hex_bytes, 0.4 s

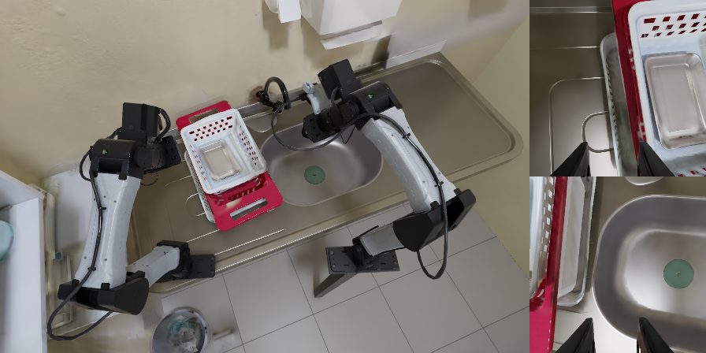R 104 621 463, -37 86 36, 84 14 52, 27. L -265 625 395, -4 84 54, 95 -13 29, 29. Camera 904, -2 88 47, 100 2 0

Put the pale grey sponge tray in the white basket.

800800800800800800B6F800800800800800800B29
